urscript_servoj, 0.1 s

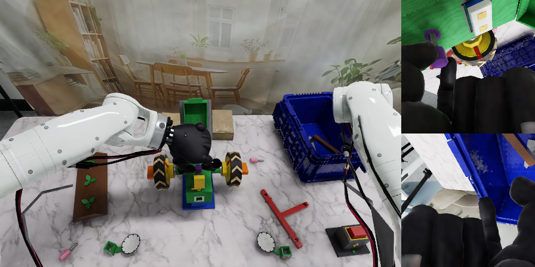R joints -50 -60 70 -70 -85 20 52, 618 -443 212, 16 6 -99, -61 79 -5, 30, tips -18 -137 198, -6 -170 192, -30 -137 94, -13 -136 82, 2 -128 80. L joints 24 -56 -9 -78 59 -45 12, 451 -8 189, -16 -5 -99, 30 -95 0, 15, tips -27 155 182, -18 166 177, -29 139 86, -18 136 76, 1 130 70. Camera 86 -10 715, 68 0 -73, -1 -100 0
servoj([-0.8812, -1.0410, 1.2297, -1.2230, -1.4895, 0.3523, 0.9016]) # right
rq_move(170) # right
set_thumb([-0.018, -0.137, 0.198]) # right
set_index([-0.006, -0.170, 0.192]) # right
set_middle([-0.030, -0.137, 0.094]) # right
set_ring([-0.013, -0.136, 0.082]) # right
set_little([0.002, -0.128, 0.080]) # right
servoj([0.4256, -0.9770, -0.1503, -1.3642, 1.0380, -0.7804, 0.2056]) # left
rq_move(215) # left
set_thumb([-0.027, 0.155, 0.182]) # left
set_index([-0.018, 0.166, 0.177]) # left
set_middle([-0.029, 0.139, 0.086]) # left
set_ring([-0.018, 0.136, 0.076]) # left
set_little([0.001, 0.130, 0.070]) # left

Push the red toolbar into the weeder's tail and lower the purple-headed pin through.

servoj([-1.0190, -1.0046, 1.2403, -1.4296, -1.4981, 0.4020, 0.9161]) # right
rq_move(161) # right
set_thumb([-0.017, -0.137, 0.198]) # right
set_index([-0.006, -0.169, 0.191]) # right
rq_move(237) # left
